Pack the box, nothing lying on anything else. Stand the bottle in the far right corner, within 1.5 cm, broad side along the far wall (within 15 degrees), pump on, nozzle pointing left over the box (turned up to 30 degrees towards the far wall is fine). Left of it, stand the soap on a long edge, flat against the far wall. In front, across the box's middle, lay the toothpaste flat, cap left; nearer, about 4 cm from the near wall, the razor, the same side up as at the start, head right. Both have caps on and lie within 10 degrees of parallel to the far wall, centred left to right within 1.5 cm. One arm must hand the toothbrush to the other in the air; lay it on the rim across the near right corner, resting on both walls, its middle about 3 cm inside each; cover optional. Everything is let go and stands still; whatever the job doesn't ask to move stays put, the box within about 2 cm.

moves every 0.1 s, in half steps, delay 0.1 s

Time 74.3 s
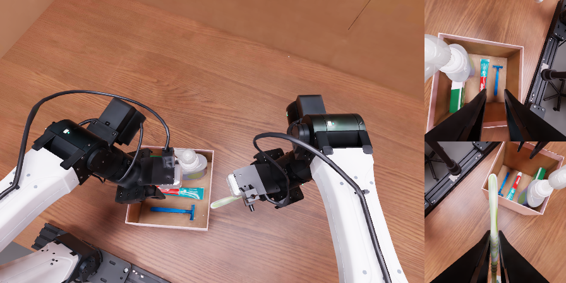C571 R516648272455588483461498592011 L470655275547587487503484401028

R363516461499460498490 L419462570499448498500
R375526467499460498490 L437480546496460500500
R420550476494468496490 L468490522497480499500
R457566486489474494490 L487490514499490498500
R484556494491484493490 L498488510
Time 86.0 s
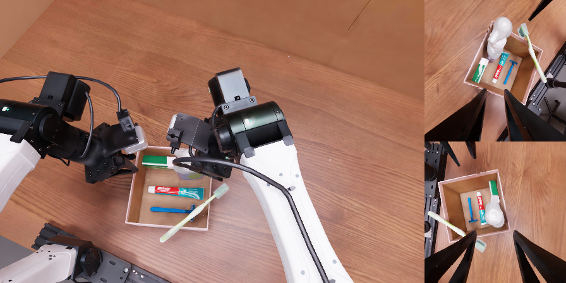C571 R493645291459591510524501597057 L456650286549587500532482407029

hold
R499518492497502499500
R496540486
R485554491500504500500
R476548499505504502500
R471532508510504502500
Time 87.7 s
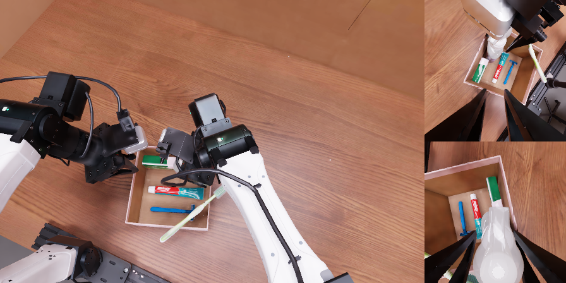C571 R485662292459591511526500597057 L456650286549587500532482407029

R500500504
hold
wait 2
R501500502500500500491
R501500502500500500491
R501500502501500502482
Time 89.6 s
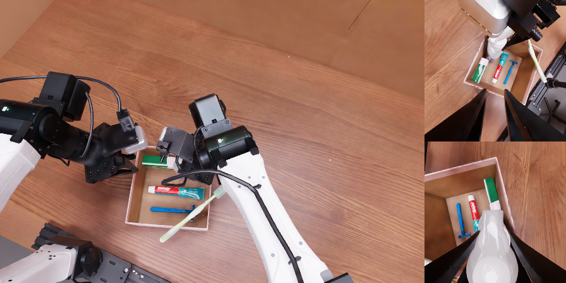C571 R485663293459590513529499596041 L456650286549587500532482407029

R513500499499514498490
R511500500499510498490
R511500500499508498490
R511500500499506498490
R510500498
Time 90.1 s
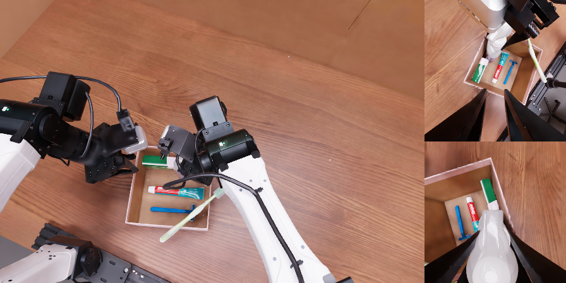C571 R485663293459590516534499594041 L456650286549587500532482407029

R510500498
R510500498
R510500498
R508500499
R508500499
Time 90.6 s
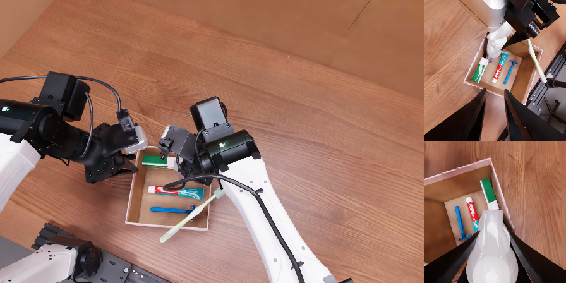C571 R485663293459590516535499594041 L456650286549587500532482407029

R506500499
R506500499
R504500500
R504500500
hold
R503500501502500499517
R501500502502500499517
R500498500502500499512
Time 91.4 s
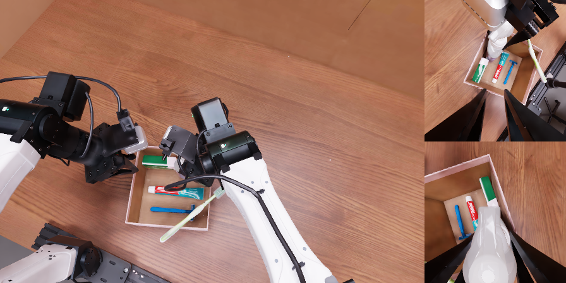C571 R487664292461591516536500593051 L456650286549587500532482407029

R489486505
R486486504504496505500
R486486504504496505500
R487470510507496506500
R487454516509496507500
R496434515511496506500
R502420510512496508500
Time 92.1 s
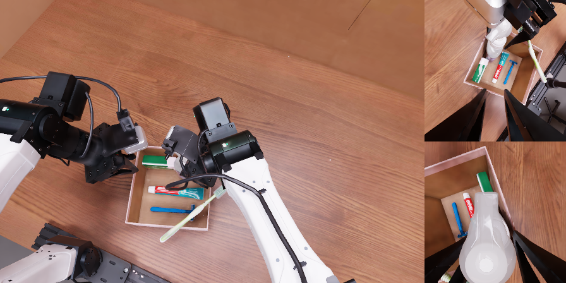C571 R488663293462591516537499593057 L456650286549587500532482407029

R517406499509496507500
R527394497509498507500
R552400504511504506500
R571414509509508507500
R605436522509520505500
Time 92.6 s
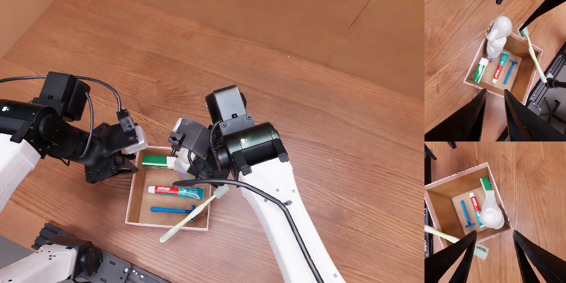C571 R495649291462591518540499592057 L456650286549587500532482407029

R624452536509528505500
R637456541508532503500
R639458540508532503500
R635456542511532504500
R635462540510532502500
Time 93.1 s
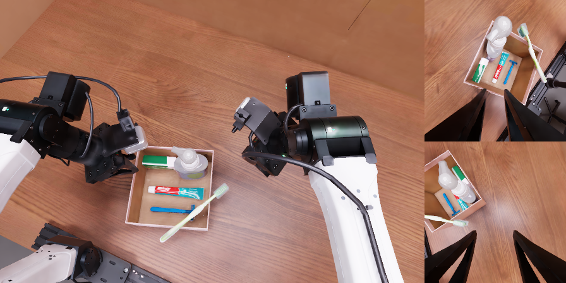C571 R524642298468590528562497579057 L456650286549587500532482407029

R603486523502524504500
R576512511494516502500
R535524505491506504500
R512522508494500502500
R500514511
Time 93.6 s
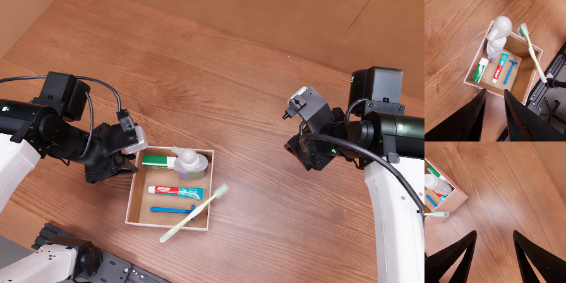C571 R543639300473590534574497567057 L456650286549587500532482407029

R498508512
R498510512
R498510512
R499508507
R498504505
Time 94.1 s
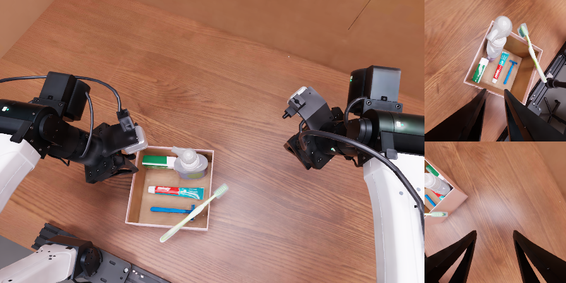C571 R543641301473591532574498567057 L456650286549587500532482407029

R498498505
hold
hold
hold
hold
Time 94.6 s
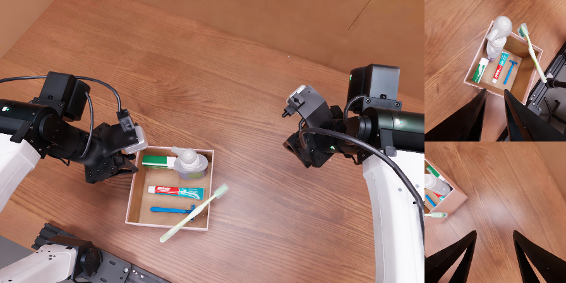C571 R543640301472590533573498568057 L456650286549587500532482407029

hold
hold
hold
hold
hold
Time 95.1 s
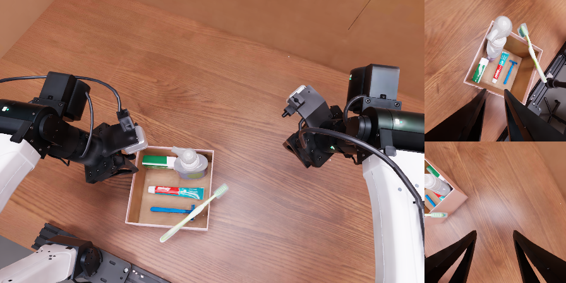C571 R543641301472590533573498568057 L456650286549587500532482407029

hold
hold
hold
hold
hold
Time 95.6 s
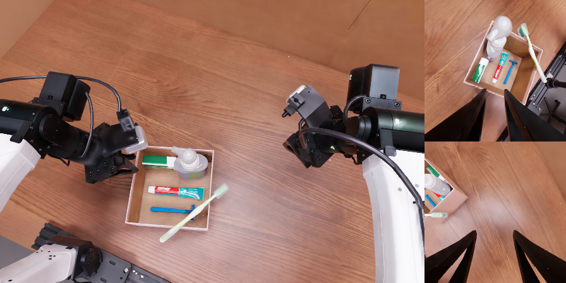C571 R543641301472590533573498568057 L456650286549587500532482407029

done
